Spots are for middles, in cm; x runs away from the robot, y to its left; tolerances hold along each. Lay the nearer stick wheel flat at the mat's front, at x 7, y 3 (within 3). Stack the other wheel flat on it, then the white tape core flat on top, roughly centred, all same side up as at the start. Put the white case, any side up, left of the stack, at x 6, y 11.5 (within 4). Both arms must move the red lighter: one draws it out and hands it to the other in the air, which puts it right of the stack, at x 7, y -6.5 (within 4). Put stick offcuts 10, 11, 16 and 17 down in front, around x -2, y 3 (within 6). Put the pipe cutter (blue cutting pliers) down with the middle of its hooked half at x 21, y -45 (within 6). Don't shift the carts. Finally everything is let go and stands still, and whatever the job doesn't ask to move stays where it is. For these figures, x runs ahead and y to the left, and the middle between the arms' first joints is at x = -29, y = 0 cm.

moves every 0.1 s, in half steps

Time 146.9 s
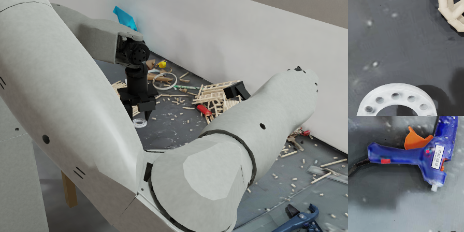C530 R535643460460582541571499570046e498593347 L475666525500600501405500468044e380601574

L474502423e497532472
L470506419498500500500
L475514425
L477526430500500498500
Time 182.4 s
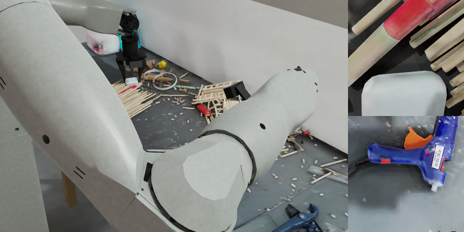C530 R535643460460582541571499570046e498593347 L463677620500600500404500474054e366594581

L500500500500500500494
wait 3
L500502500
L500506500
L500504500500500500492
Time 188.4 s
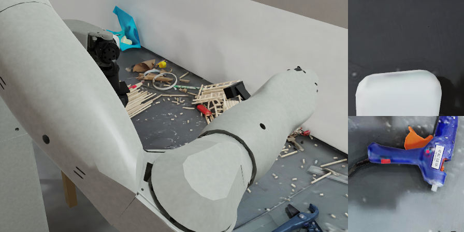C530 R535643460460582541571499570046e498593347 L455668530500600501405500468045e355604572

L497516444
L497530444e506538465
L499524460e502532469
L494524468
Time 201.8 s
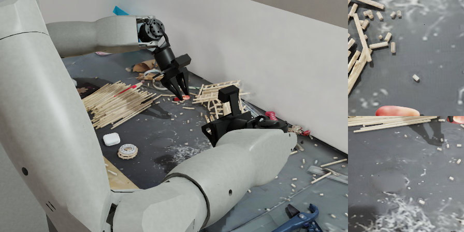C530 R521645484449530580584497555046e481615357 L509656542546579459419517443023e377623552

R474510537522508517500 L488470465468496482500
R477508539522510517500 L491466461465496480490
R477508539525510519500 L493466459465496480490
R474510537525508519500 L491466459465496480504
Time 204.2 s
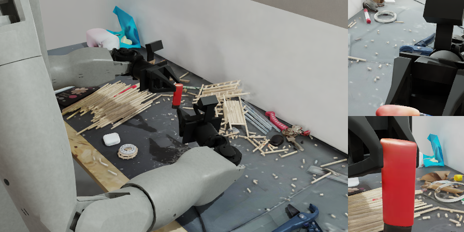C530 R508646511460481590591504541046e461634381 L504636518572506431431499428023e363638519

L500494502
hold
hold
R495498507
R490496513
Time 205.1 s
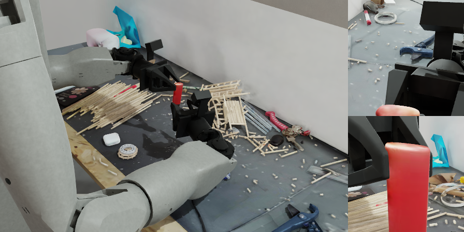C530 R504645516459481589590506542046e460635384 L504635519572506431431499428023e363638519

R494492517
R494494515
R494494515
R495496509
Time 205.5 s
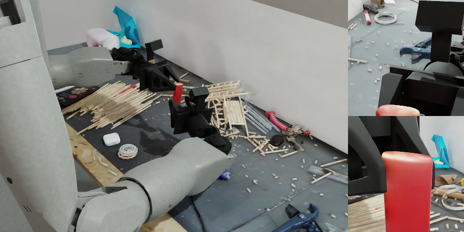C530 R502644519459481589590506542046e460635386 L504635519572506431431499428023e363638519

R497496508
R497496510
R496496513
R497498508500500500470
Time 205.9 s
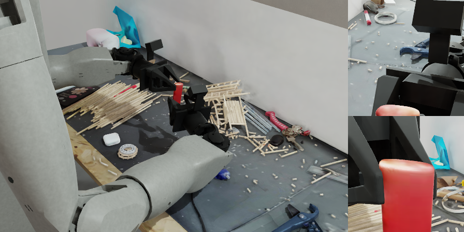C530 R502644521459481589590506542039e459635387 L504635519572506431431499428023e363638519

R498498502500500500470
R500500500500500500483
R502500500500500500493
R502500500500500500493
R502500500500500500493
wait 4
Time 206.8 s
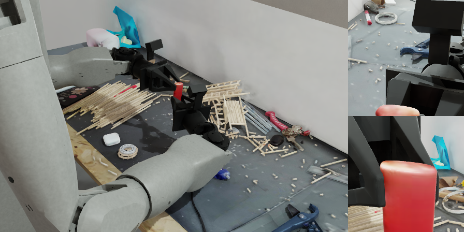C530 R501644521459481589590506543023e460635387 L504635519572506431431499428023e363638519

L500502500500502500528
L500500500500502500528
L500500500500500500518
hold
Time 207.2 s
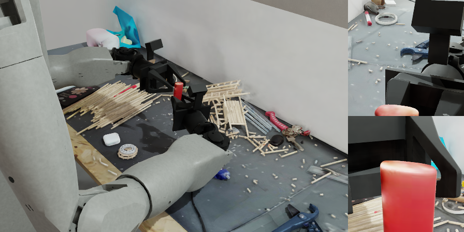C530 R502643521459481589590506543023e460635387 L504635519572506431431500428050e363638519

hold
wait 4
R503502490498500498490 L493500507
R506504481495500495490 L488500514
R505512471486496488490 L468498532
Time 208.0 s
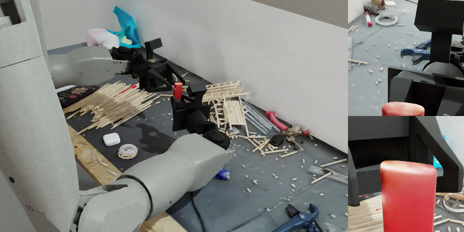C530 R501644520458484589590505543023e461635385 L503634520572505431431500428050e362637519

R506518463480494484490 L452498548
R502518468478494483490 L445502557503496506500
R499514476480494482490 L447504557507494509500
R496510482482494482490 L450500551507494509500
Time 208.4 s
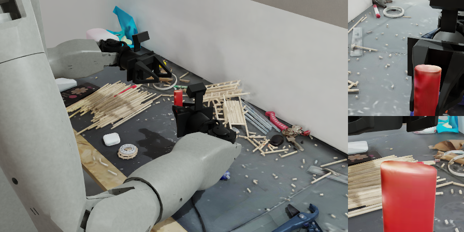C530 R502648514454503588589501546023e466631378 L494633532574509434433500425050e354635524

R492510485482494482490 L450500553507494509500
R494506487482494482490 L450500554507492511500
R496508484482494482490 L450500554507492511500
R498510484480496482490 L450500554509492509500
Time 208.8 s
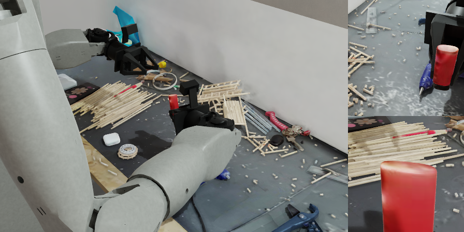C530 R500650512451518585587498550023e469629374 L485633542577516438437499422050e347633528

R494512483479494480490 L450500554509492511500
R494508485482494482490 L456502548507494511500
R496510482479494480490 L464502537505496507500
R494514481475492477490 L473502529505496505500
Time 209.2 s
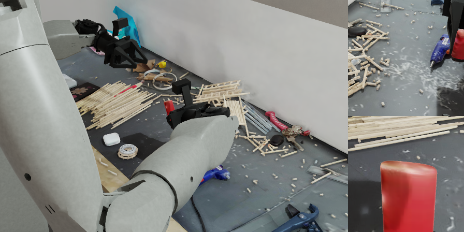C530 R498653509452537579584495554023e474625370 L477633552579524443441500419050e339629532

R491514477473490475490 L484502514
R493512479473492473490 L492502503
R493512479473492473490 L498500498
R491510479473490475490
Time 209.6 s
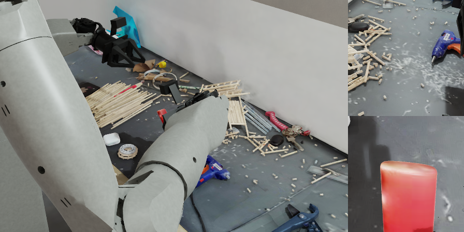C530 R496658505456561566580492560023e480621367 L475633554579526444442500419050e338629532

R493510479473490475490
R495510478473492475490
R495510478473492475490
R494510481473490473490
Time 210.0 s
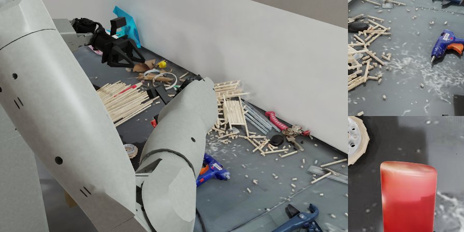C530 R493662499466582546573492568023e488616368 L475633554579526444442500419050e338629532

R496510482473490473490
R496506482473492475490
R498506484475492475490
R498506484475490475490
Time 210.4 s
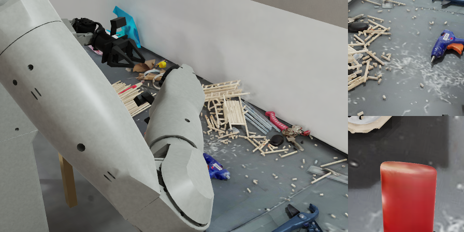C530 R490666494480595525567495574023e494613373 L475633554579526444442500419050e338629532

R498506484473490475490
R499504488473492473490e525492541
R499504490475492475490e521494542
R485506494479492478490
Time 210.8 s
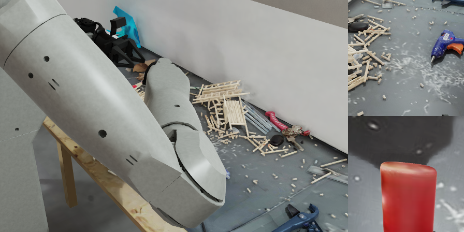C530 R491669490496600506563498578023e499611378 L475633554579526444442500419050e338629532

R477516477486494488490
R485516476
R484520470
R481526464
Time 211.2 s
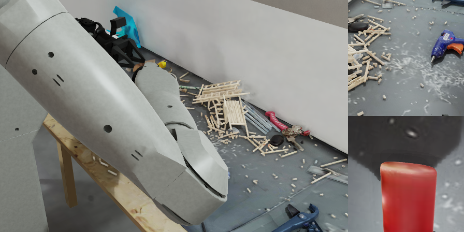C530 R486672485501600501561499579023e499611378 L475633554579526444442500419050e338629532

R489516477e477512477
R493516491e476516489
R494520497
R492518501
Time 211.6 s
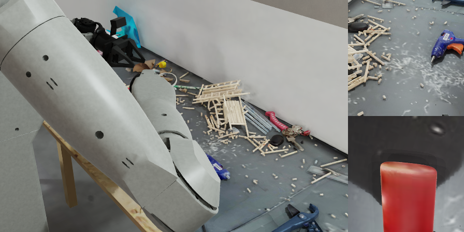C530 R485675483501600500561499579023e496612375 L475633554579526444442500419050e338629532

R496514502
R496516499
R496516499e479516496
R496516500e475518497
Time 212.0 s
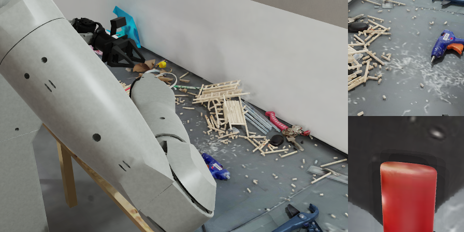C530 R485677483501600501561499579023e495614375 L475633554579526444442500419050e338629532

R490520499
R492514499
R494506499
R496502500
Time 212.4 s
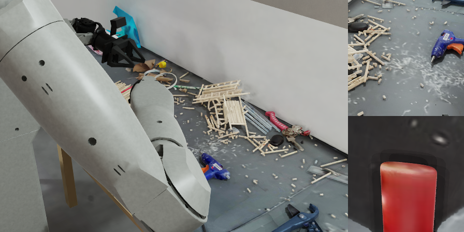C530 R485679483501600500561499579023e493615375 L475633554579526444442500419050e338629532

hold
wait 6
R500500500500500500517
R500500500500500500517
R500500500500500500513
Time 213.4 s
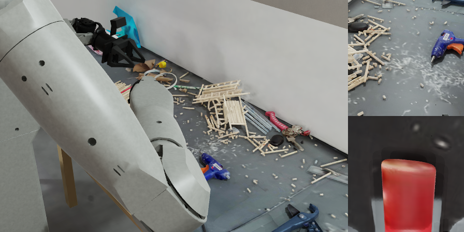C530 R485679483501600500561499579038e492616375 L475633554579526444442500419050e338629532

hold
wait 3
R500494500
R500488500
R502472500
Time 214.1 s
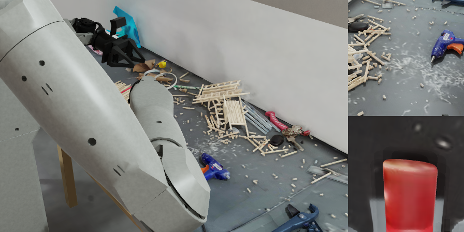C530 R485679483500600500561500579039e492616375 L475633554579526444442500419050e338629532

R504460498
R506426501e520484498
R512406501e530474498
R513388504
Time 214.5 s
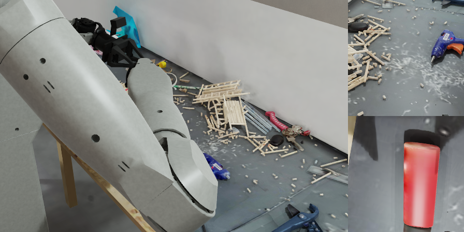C530 R482665482499600499560502580039e496613376 L475633554579526444442500419050e338629532

R513384504
R515426504
R513472504
R506500497
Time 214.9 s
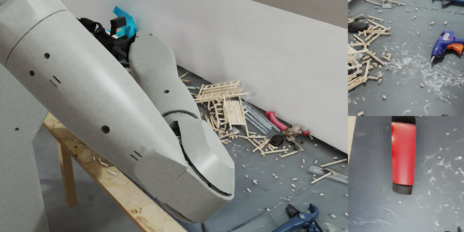C530 R484651484501600501560499580039e502608377 L475633554579526444442500419050e338629532

R499506494
R504500498
R504498500
hold
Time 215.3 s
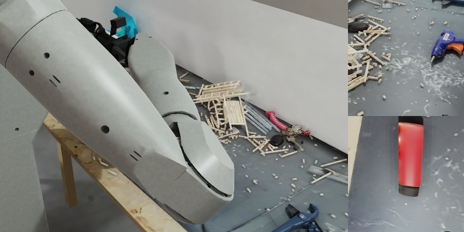C530 R484652483500600500560500580039e502608377 L475633554579526444442500419050e338629532

hold
hold
hold
hold
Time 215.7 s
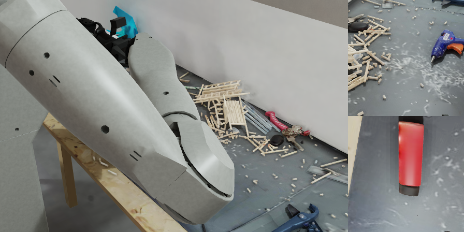C530 R484652483500600500560500580039e502608377 L475633554579526444442500419050e338629532

hold
hold
hold
hold
